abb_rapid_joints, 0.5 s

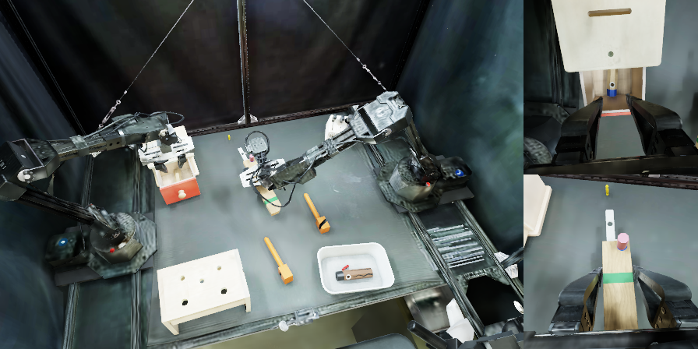R joints -1 33 0 -59 60 112, 159 30 52, 75 16 -65, 20 -98 -1, 42. L joints 31 -22 40 15 65 -73, 164 286 130, 25 4 -97, 14 -99 -1, 33. Camera -510 150 905, 60 -13 -79, -22 -97 -1
T_ROB_R: MoveAbsJ [-0.6,33.1,0.4,-59.0,60.1,112.2], vmax, fine, tool0;
T_ROB_R: g_MoveTo 41.5;
T_ROB_L: MoveAbsJ [31.3,-21.8,40.3,15.3,65.2,-72.9], vmax, fine, tool0;
T_ROB_L: g_MoveTo 33.3;

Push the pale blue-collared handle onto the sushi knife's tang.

T_ROB_R: g_MoveTo 25.2;
T_ROB_L: MoveAbsJ [37.0,-19.5,38.4,11.6,64.2,-67.0], vmax, fine, tool0;
T_ROB_L: g_MoveTo 32.7;
